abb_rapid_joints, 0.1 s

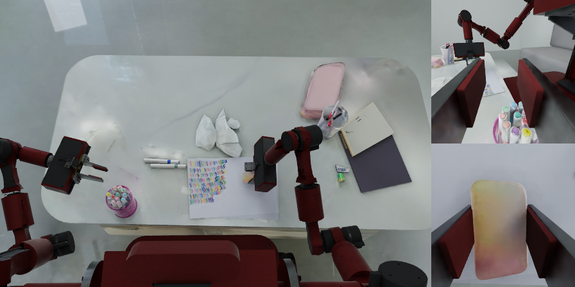R joints 130 -90 -99 -82 25 117 -69, 438 -174 45, 0 28 -96, 100 -3 0, 38. L joints -107 -84 75 -90 -102 119 70, 381 290 216, -27 -96 0, -96 27 -1, 28. Camera -40 -41 1319, 43 -1 -90, -1 -100 0
T_ROB_R: MoveAbsJ [130.1,-89.5,-99.2,-81.6,24.9,116.8,-69.0], vmax, fine, tool0;
T_ROB_R: g_MoveTo 37.8;
T_ROB_L: MoveAbsJ [-107.3,-84.3,75.4,-89.8,-101.7,119.3,69.7], vmax, fine, tool0;
T_ROB_L: g_MoveTo 27.7;

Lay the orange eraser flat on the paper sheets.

T_ROB_R: MoveAbsJ [129.5,-89.4,-99.1,-81.4,24.9,115.7,-69.2], vmax, fine, tool0;
T_ROB_R: g_MoveTo 27.0;
T_ROB_L: g_MoveTo 26.6;
